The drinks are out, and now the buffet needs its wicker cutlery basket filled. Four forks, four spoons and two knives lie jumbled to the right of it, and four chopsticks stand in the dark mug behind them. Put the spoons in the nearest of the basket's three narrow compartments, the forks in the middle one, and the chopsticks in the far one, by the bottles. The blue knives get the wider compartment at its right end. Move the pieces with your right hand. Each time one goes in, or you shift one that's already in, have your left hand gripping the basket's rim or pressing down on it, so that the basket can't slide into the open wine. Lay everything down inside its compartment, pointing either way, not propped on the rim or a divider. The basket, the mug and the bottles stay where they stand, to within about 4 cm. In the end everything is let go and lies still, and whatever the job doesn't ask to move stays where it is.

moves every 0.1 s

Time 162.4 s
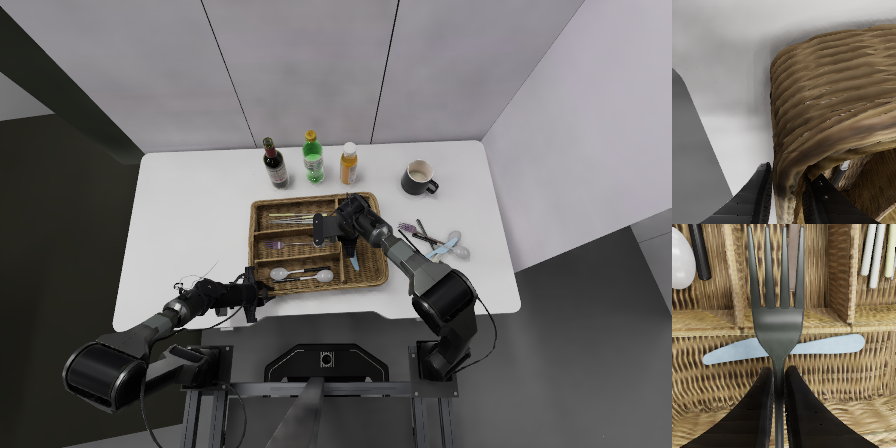C570 R507724323493599508495492599006 L457739286551585516491487599017

R456505503501503504494
R457506502500503504494
R457506502500503504494
R457506502500503504494
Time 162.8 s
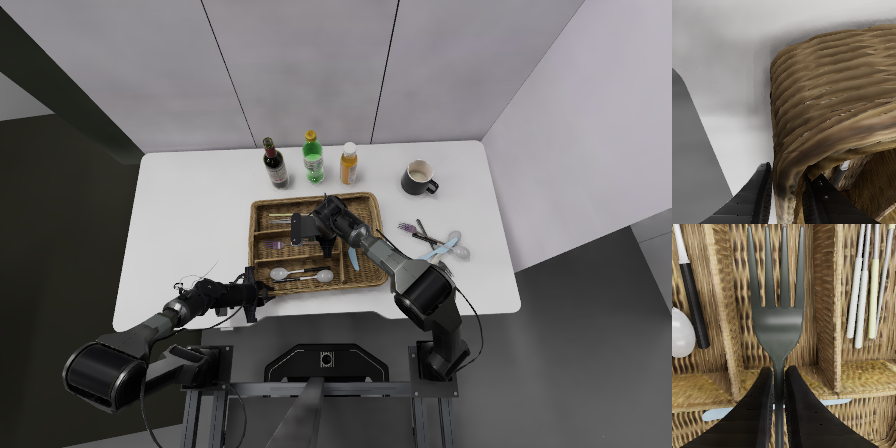C570 R492725323488599510497490599006 L457739286551585516491487599017

R457506501500503504494
R457505501500503504494
R457505501500503504494
R459507501500503503495
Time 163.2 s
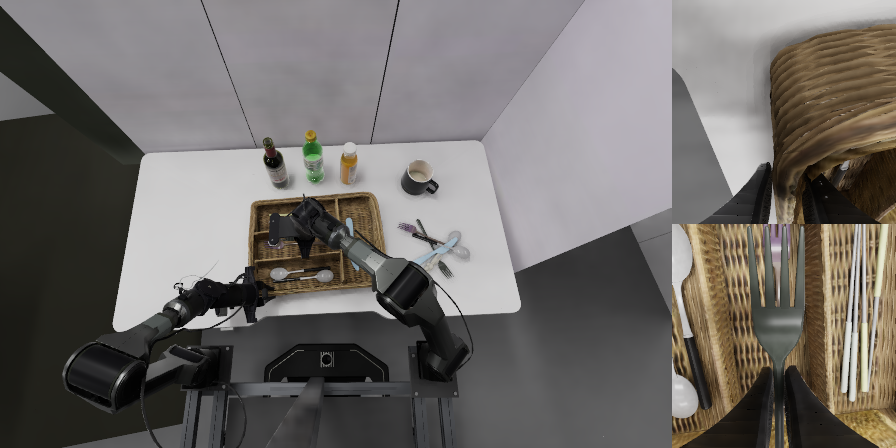C570 R477726324484598511499488599006 L457739286551585516491487599017

R460509501499503503495
R469518501498503501495
R477525501497503499495
R488533501496502497495
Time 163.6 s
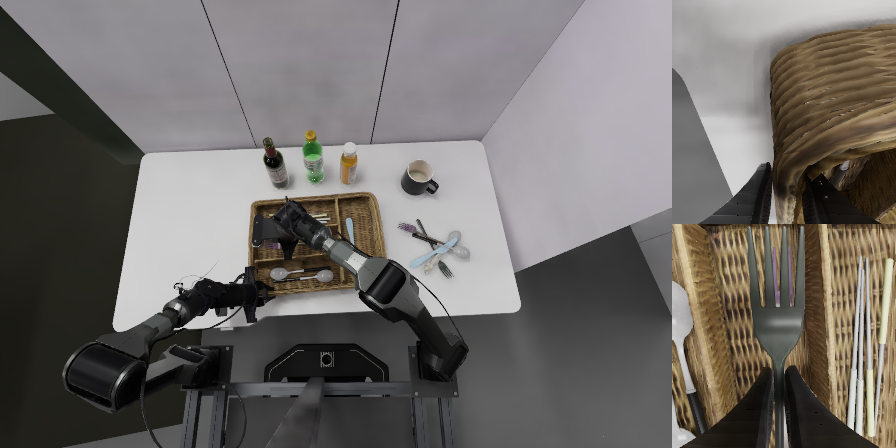C570 R467731323483598510501490600006 L457739286551585516491487599017

R495535501496502496495
R498532501497501496495
R499521501
R499517501
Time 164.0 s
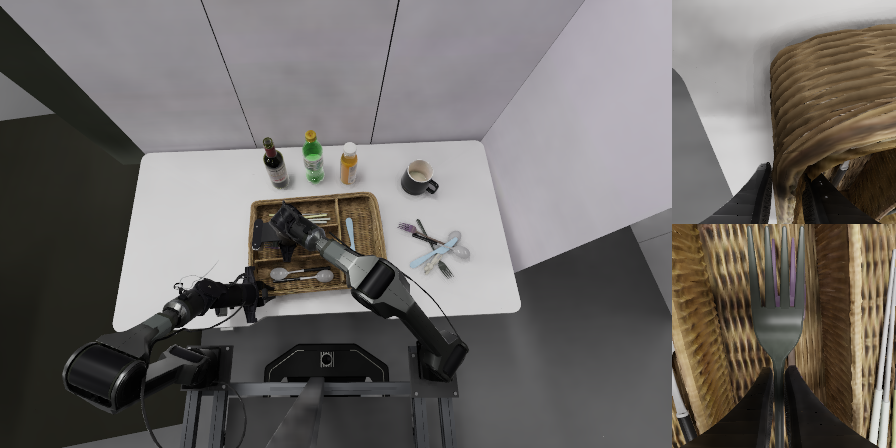C570 R467739323487599506501494600006 L457739286551585516491487599017

R499515502
R499516502
R499518502
R500519501499501499495
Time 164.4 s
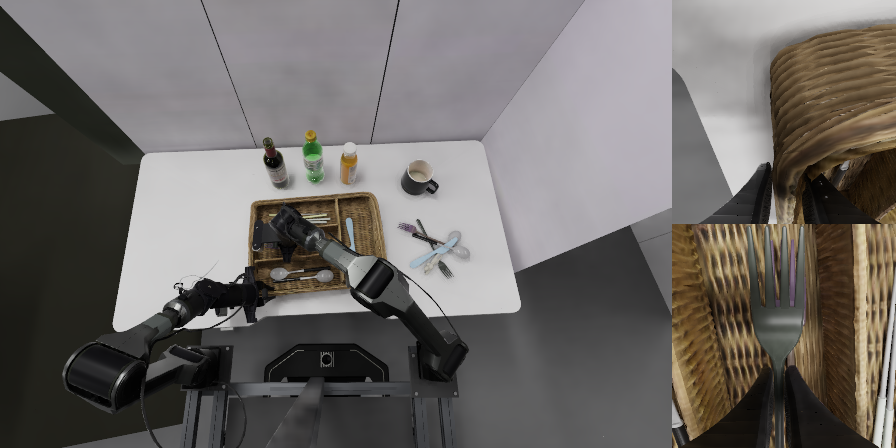C570 R466742323487599507501493600006 L457739286551585516491487599017

R500519501
R501518501
R500516501
R500513501
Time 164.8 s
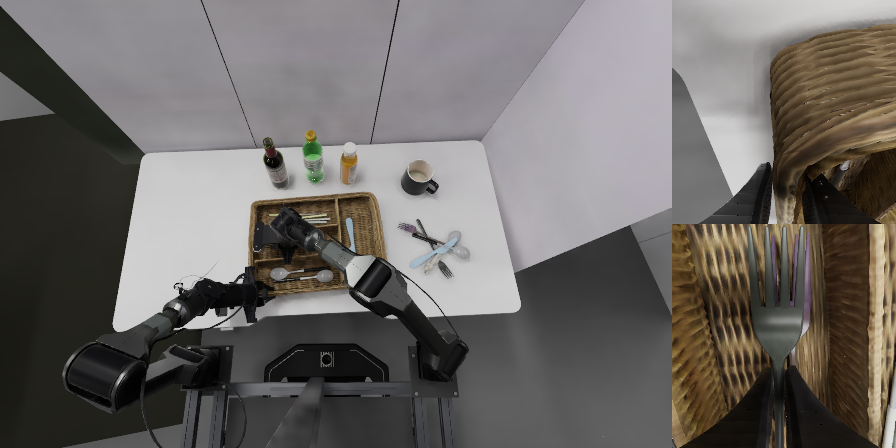C570 R466745323488599506501494600006 L457739286551585516491487599017

R500511501
R500509501
R501509501
R501508501
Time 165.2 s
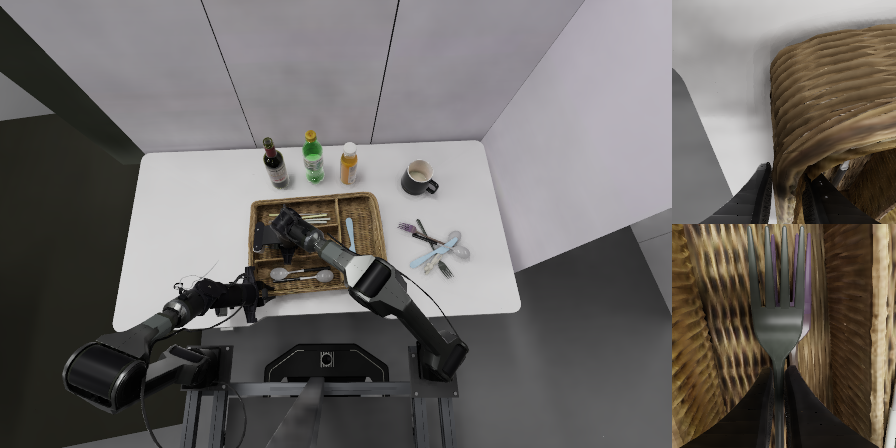C570 R466745323488599506501494600006 L457739286551585516491487599017

R500508501
R501507501
R501505500
R501502501
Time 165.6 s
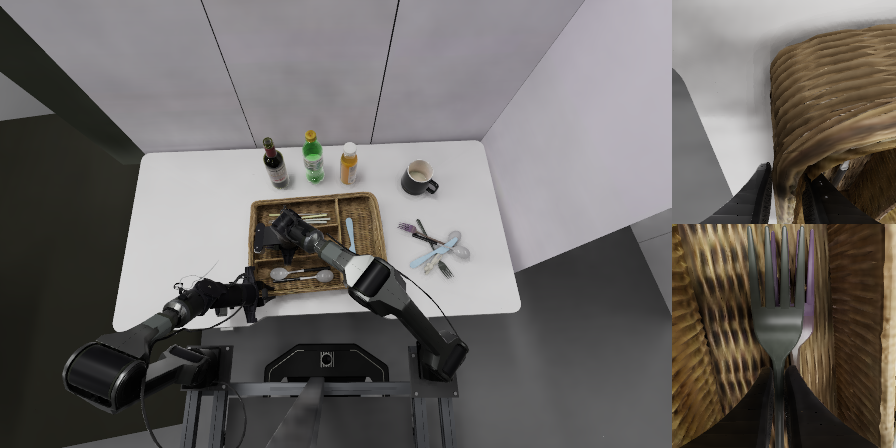C570 R466747323488599506501494600006 L457739286551585516491487599017

hold
hold
hold
R500499500500500500515
R500499500500500500515
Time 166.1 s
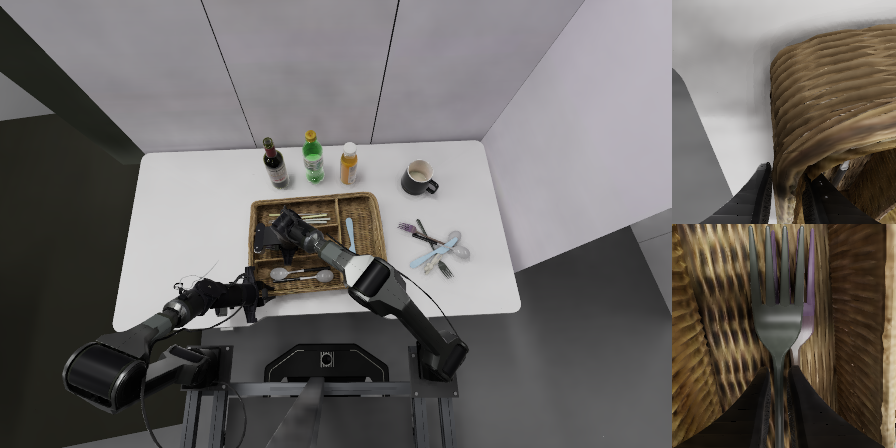C570 R467747323488599506502494600014 L457739286551585516491487599017

R500500500500500500510
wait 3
R500495500
R500490500
R500479500501500501500
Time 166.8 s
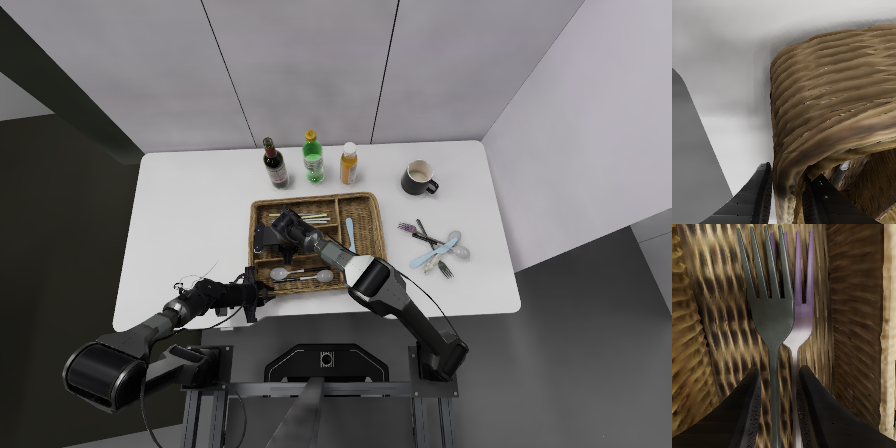C570 R466747323488599506502494600019 L457739286551585516491487599017

R500468500
R501457500503500503500
R502451500505500505500
R510457500503501504500
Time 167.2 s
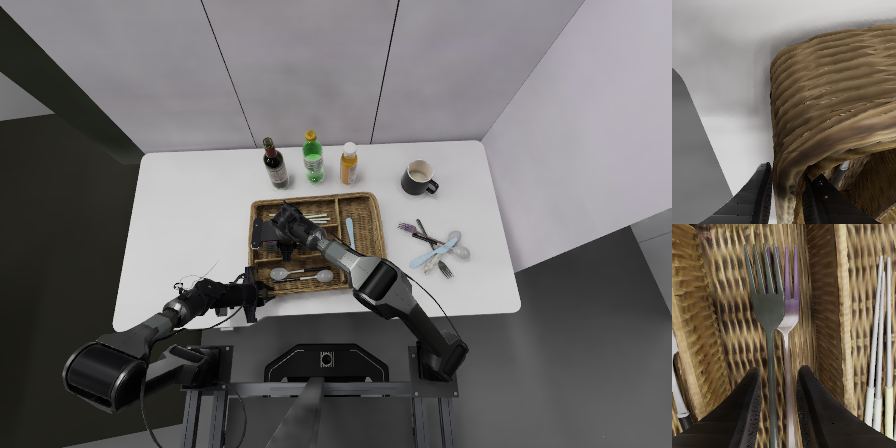C570 R466735323484598509502491600019 L457739286551585516491487599017

R519467499
R531482498499502498500
R541491498498504497500
R546495498497504496500
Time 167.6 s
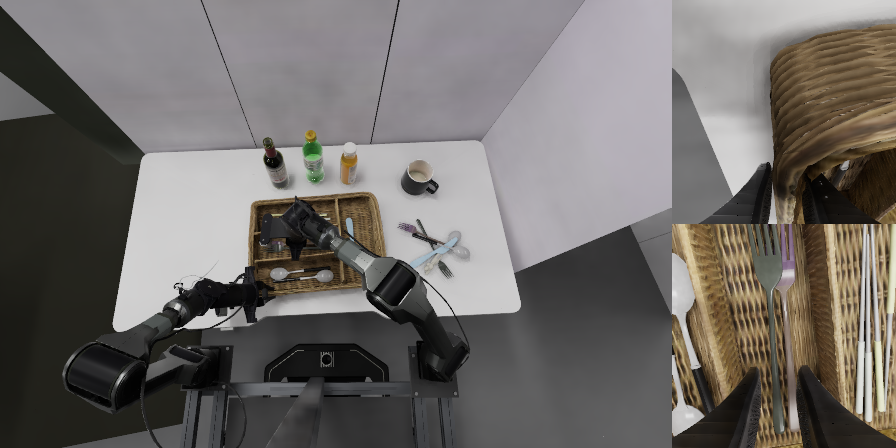C570 R476729322486599508506492600019 L457739286551585516491487599017

R546496500498504497500
R545495501499503498500
R545495501499503498500
R545495501499503498500
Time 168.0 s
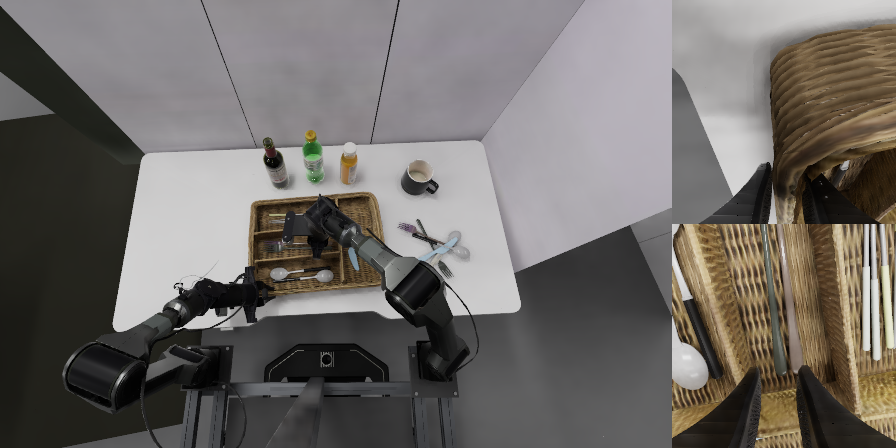C570 R489728322489599506510495599019 L457739286551585516491487599017

R544496501499503498500
R544496500499503498500
R545496500499503498500
R545496500499503497500
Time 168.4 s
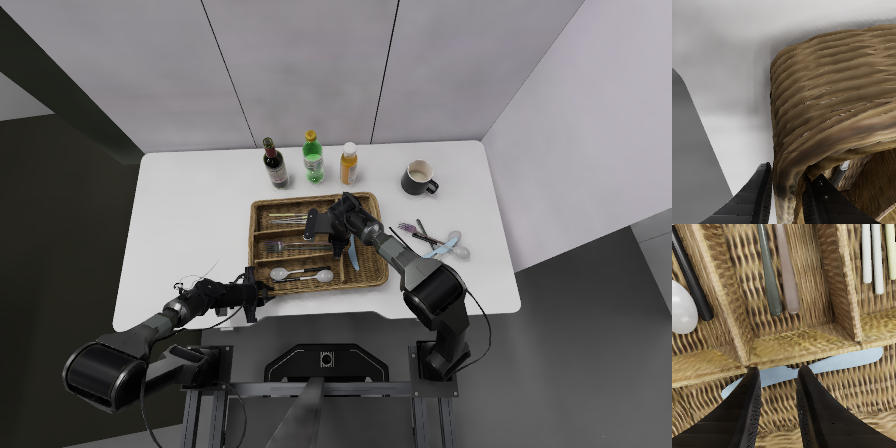C570 R505727322492600504515497599019 L457739286551585516491487599017

R545496500500503497500
R546497500500503497500
R547497500499503497500
R547497501499503496500
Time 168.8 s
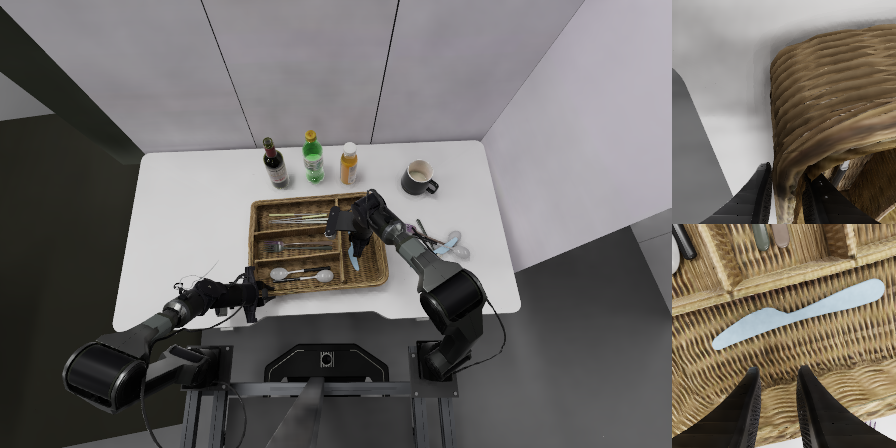C570 R520726323495600502521499598019 L457739286551585516491487599017

R547497500500502496500
R548497498499502496500
R549498498499502496500
R549498498499503496500
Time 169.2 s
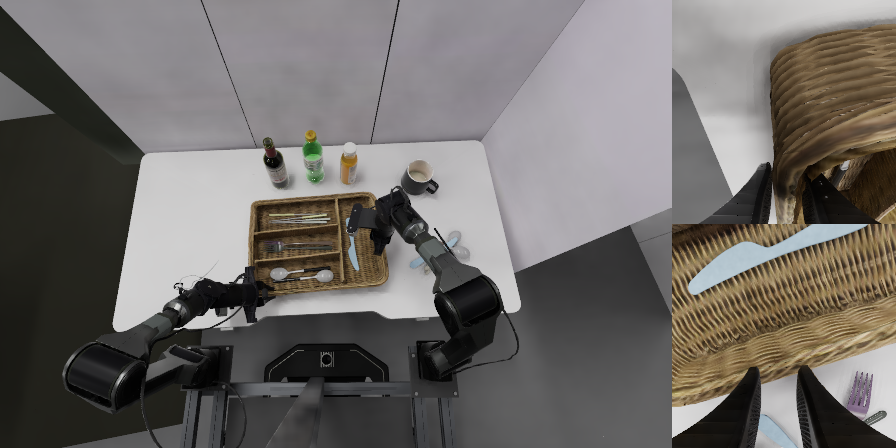C570 R534726323497600502525499597019 L457739286551585516491487599017

R548498498499503495500
R548498497498502495500
R548497497498502495500
R549498496498502495500
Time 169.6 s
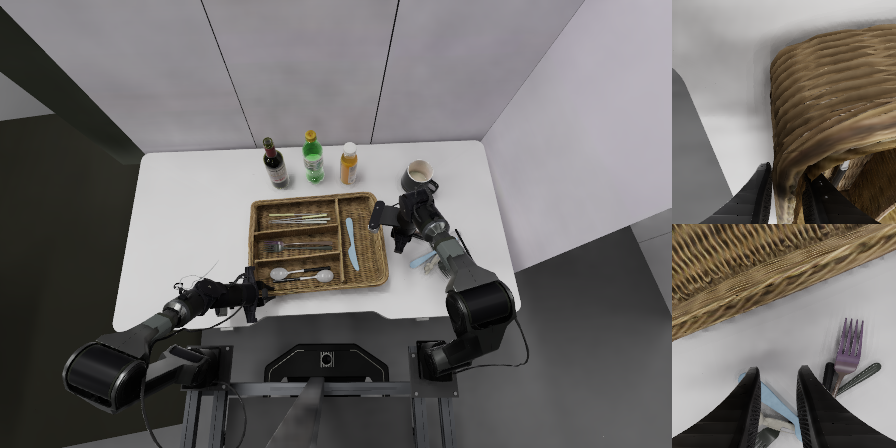C570 R547725324500600502530498596019 L457739286551585516491487599017

R549498495497502495500
R549498494497502495500
R548498493497502495500
R548498493497503495500
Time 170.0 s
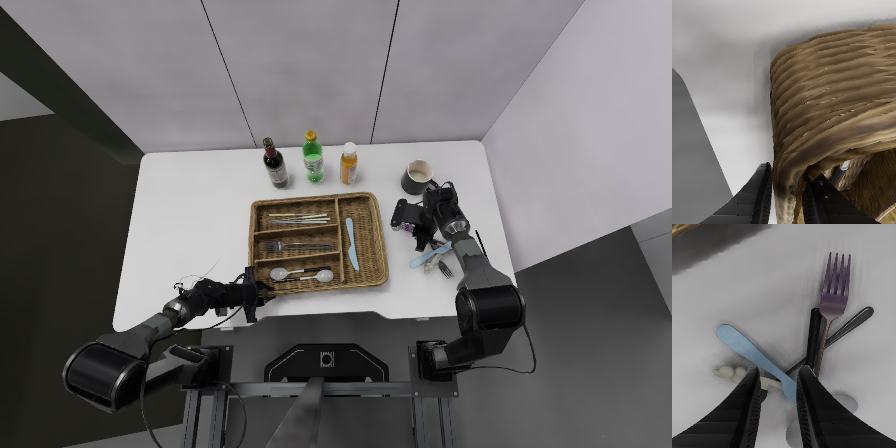C570 R564725325504600500534498594019 L457739286551585516491487599017

R548498493497503495500
R533498494497501497500
R530498494498500497500
R529497495498500497500
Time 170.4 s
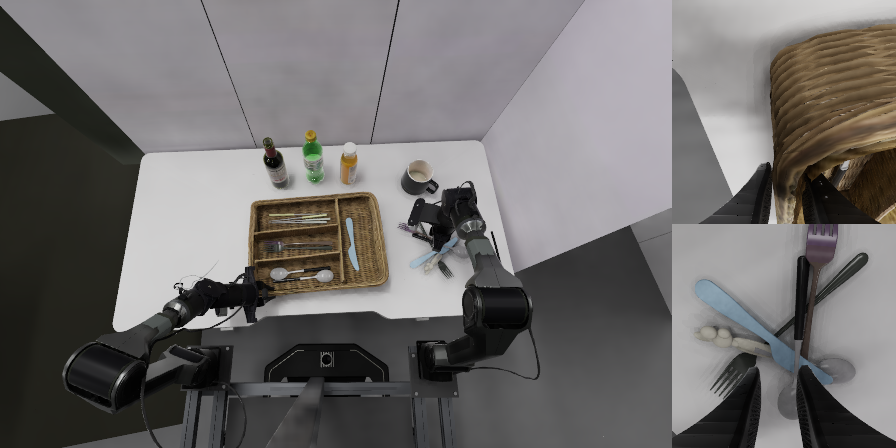C570 R575725324507600499538499593019 L457739286551585516491487599017

R529497496498501497500
R522497496498501497500
R519497497498500497500
R517497498498500497500
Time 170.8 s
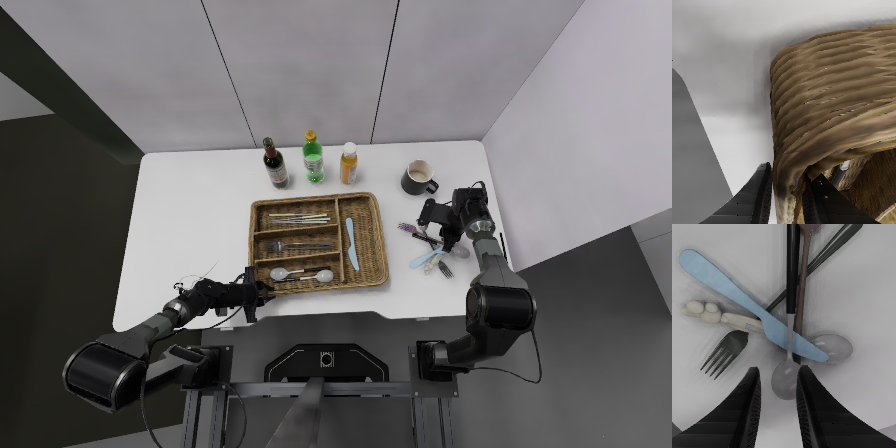C570 R581724323508600498539499592019 L457739286551585516491487599017

R517497498
R516498498
R515499498
R514500498498500498500
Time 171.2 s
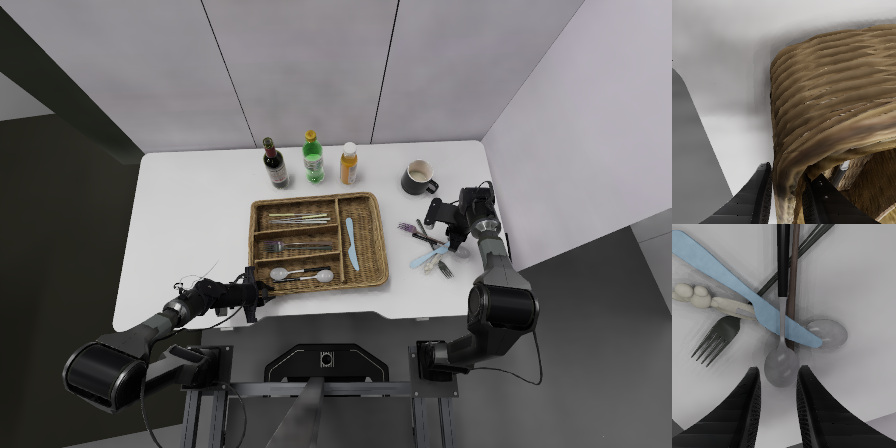C570 R585724324509600498540498592019 L457739286551585516491487599017

R513500498
R513499498
R510499498
R507499498
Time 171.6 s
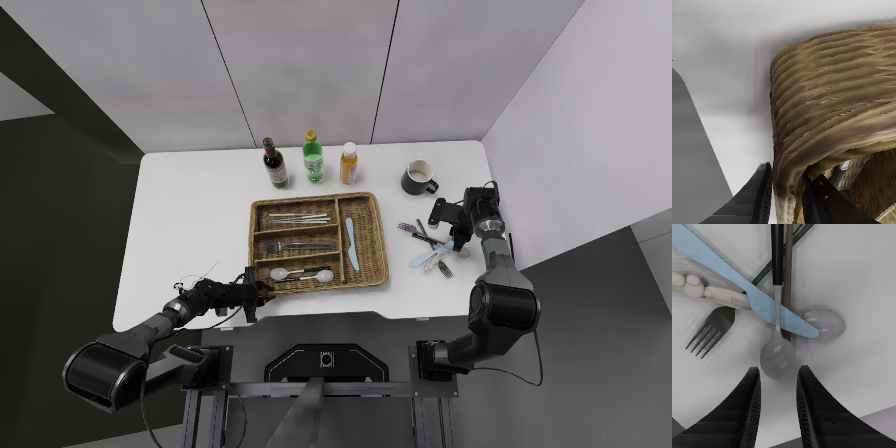C570 R588724323510600498541498591019 L457739286551585516491487599017

R505499498
R504499498
R504500498
R504500498
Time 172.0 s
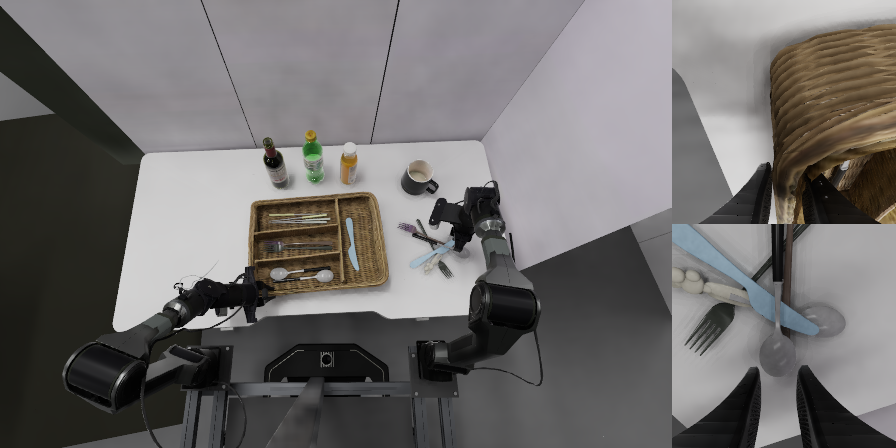C570 R588724323510599497540498592019 L457739286551585516491487599017

R502500499
hold
hold
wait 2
R500503500500500500506
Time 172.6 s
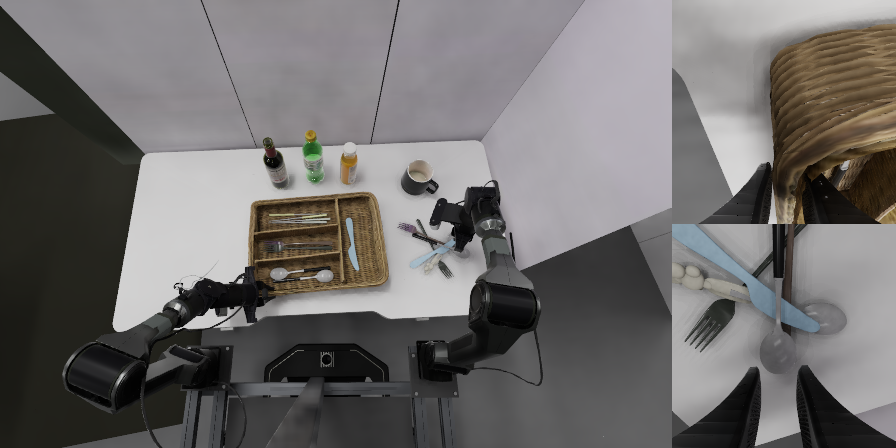C570 R589724323511599497540499592019 L457739286551585516491487599017

R500507500500500500506
R500515500
R500522500500501500500
R500531499
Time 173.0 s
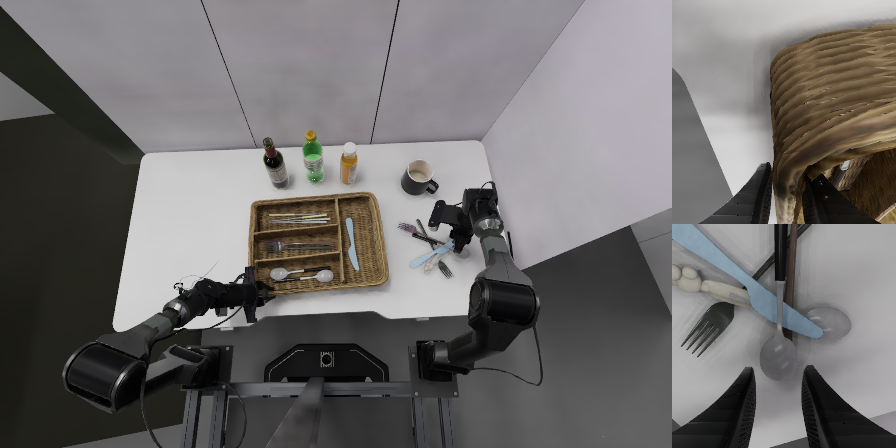C570 R589728323511599495539500592025 L457739286551585516491487599017

R500537499
R500537499
R500533499500502499500
R500527499
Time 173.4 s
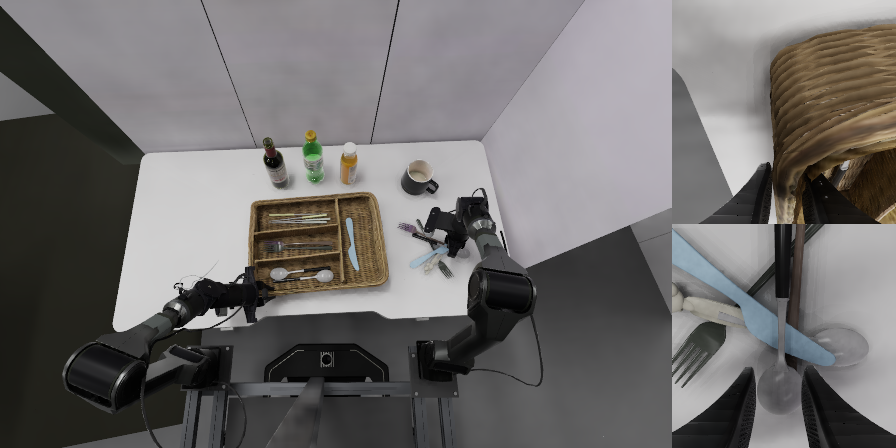C570 R589739322511599494540501592025 L457739286551585516491487599017

R500517499
R499515500
R499514500
R499514499
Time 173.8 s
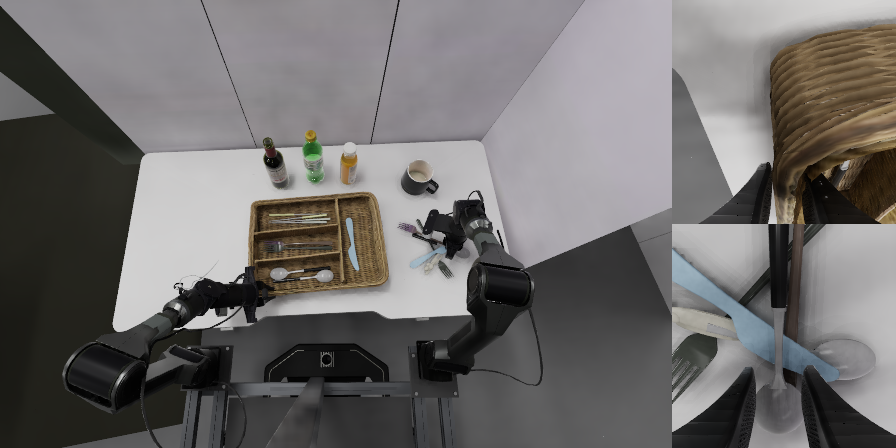C570 R589743323512599494541500591025 L457739286551585516491487599017

R499513498
R499513498
R499513498
R499512498
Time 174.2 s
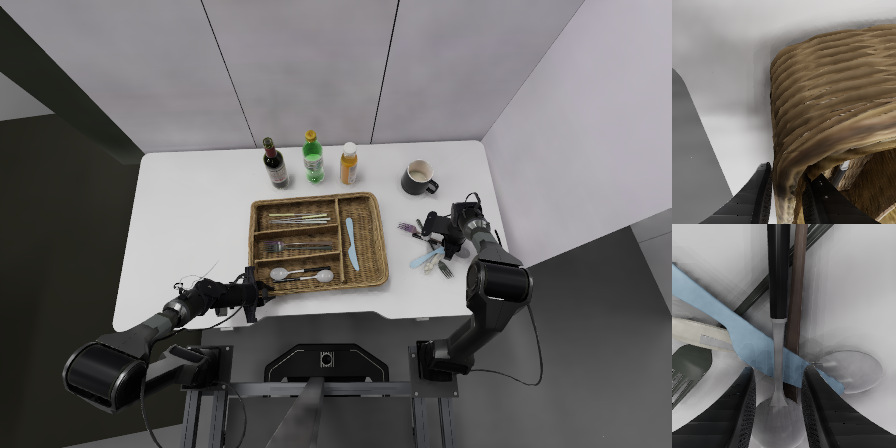C570 R589746323512599494540500591025 L457739286551585516491487599017

R499510498
R499507498
R499504498
R499503498
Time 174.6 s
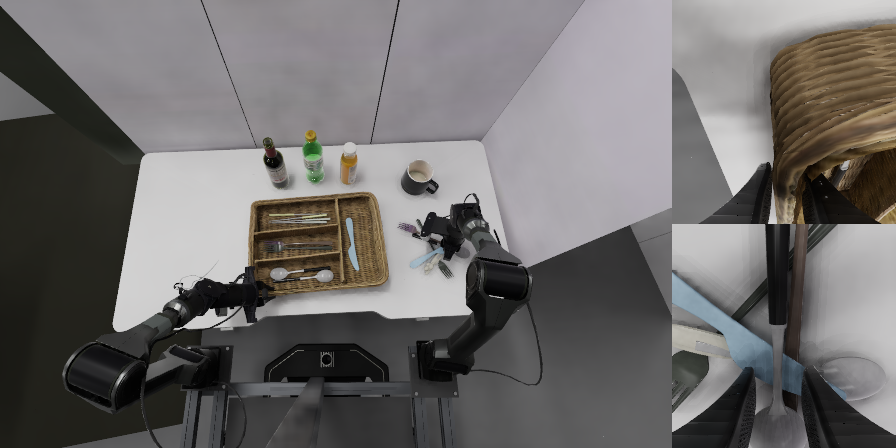C570 R589748323512599494540500591025 L457739286551585516491487599017

R499503498
R499503498
R499502499
hold
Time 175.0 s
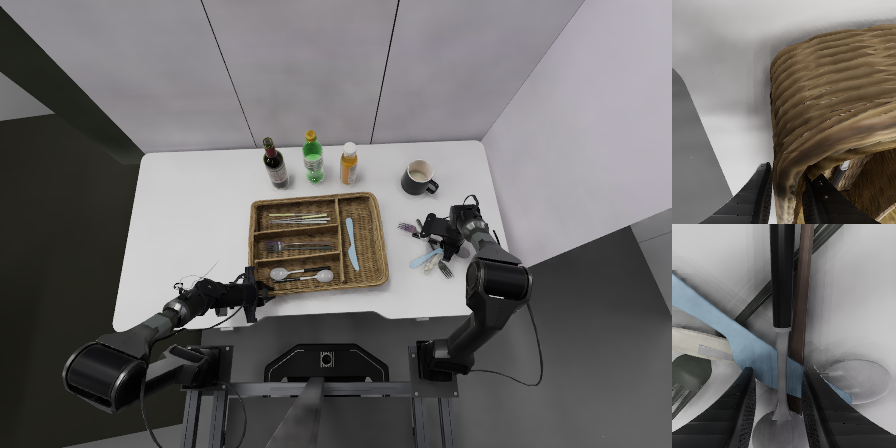C570 R589748322512599495541500591025 L457739286551585516491487599017

hold
hold
R500500500500500500474
R500500500500500500474
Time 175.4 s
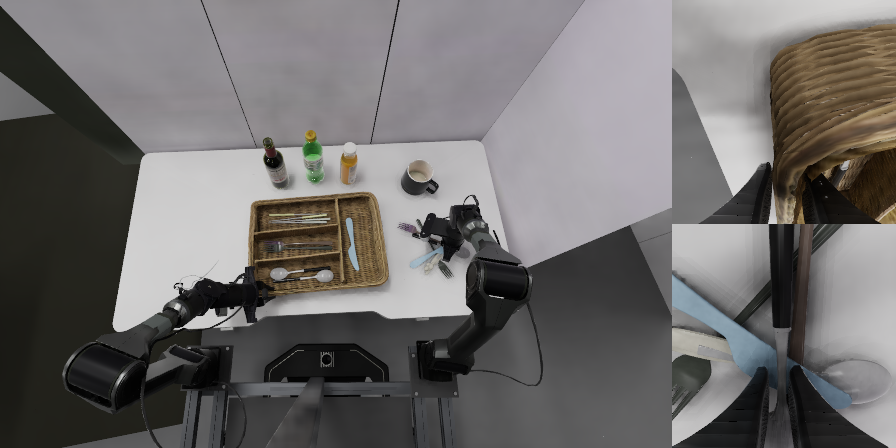C570 R589748322512599495541500591008 L457739286551585516491487599017

R500500500500500500489
R500500500500500500494
R500500500500500500494
R500500500500500500494
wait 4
R500496500
R500493499
R500485499
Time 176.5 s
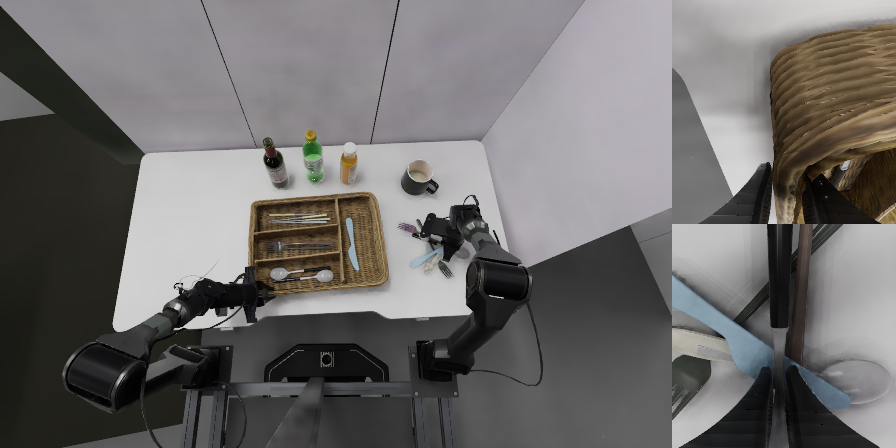C570 R589748322512599495541500591006 L457739286551585516491487599017

R500476500
R500466500
R499460503
R499456503
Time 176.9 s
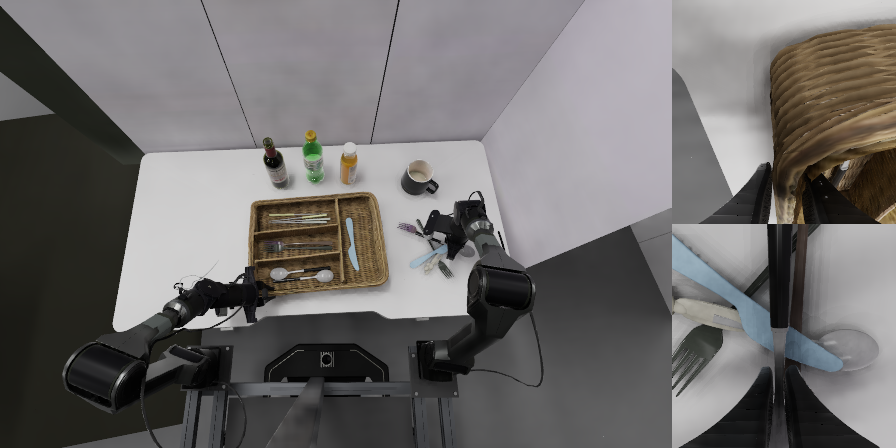C570 R590740322513599494541500591006 L457739286551585516491487599017

R498455503502500501494
R498455502
R497456502503500501494
R497468501
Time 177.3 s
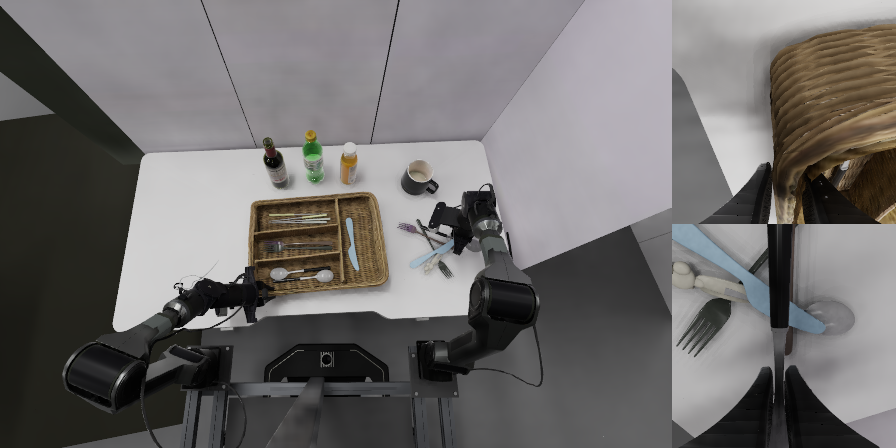C570 R590728322513599495542499591006 L457739286551585516491487599017

R497481501
R497489501
R497491502
R497492502
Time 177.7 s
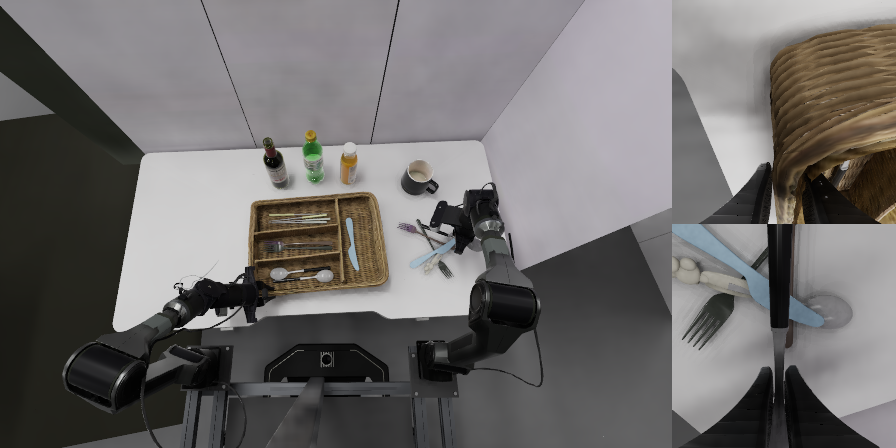C570 R590726322513599495542499591006 L457739286551585516491487599017

R497492502
R498493502
R499495502
R499498501
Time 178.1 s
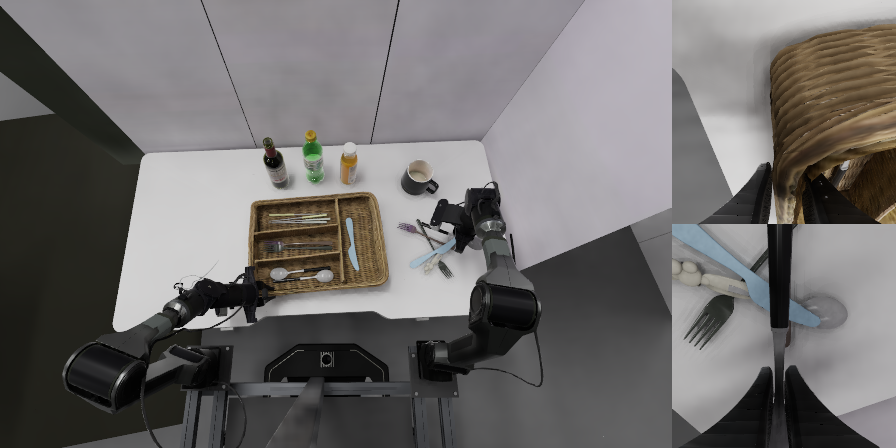C570 R590724322512599497542498591006 L457739286551585516491487599017

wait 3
R495500499500499500494
R491500498
R480501496499497501494
R471503492499497502494
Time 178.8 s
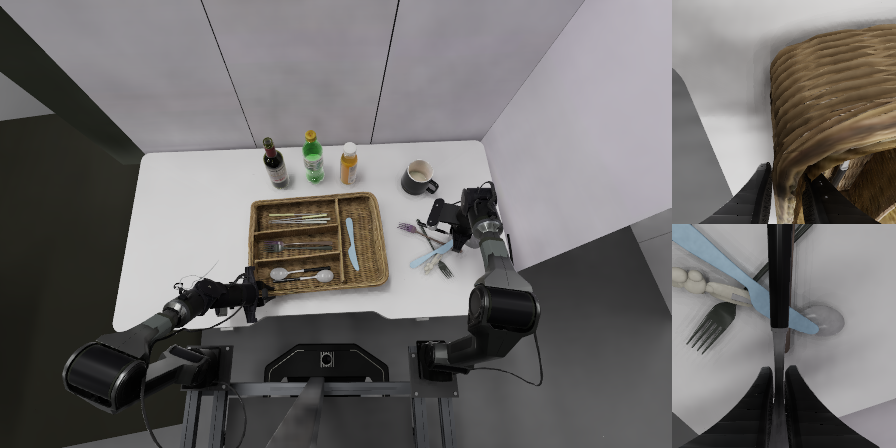C570 R586723323512599498539497592006 L457739286551585516491487599017

R463504489499496502494
R459504488499496502494
R458504489499496502494
R457504489499496502494
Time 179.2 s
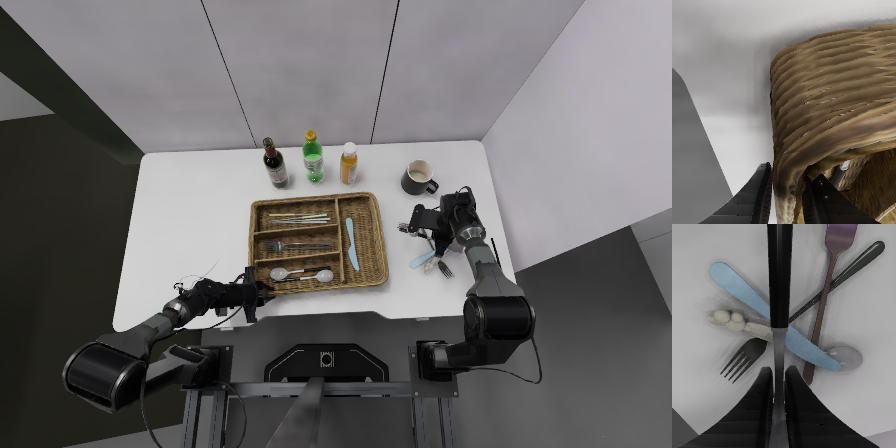C570 R573723320510599498533498594006 L457739286551585516491487599017

R457504489499496502494
R457504489500496502494
R458504489500496502494
R458505489500496502494
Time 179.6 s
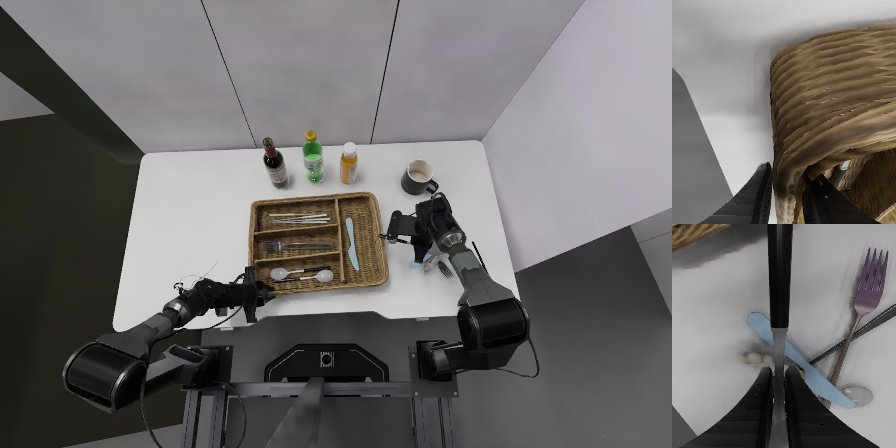C570 R558723316508600499527499596006 L457739286551585516491487599017

R458505489500496502494
R457504490500496502494
R458504490500496502494
R458504490500496502494
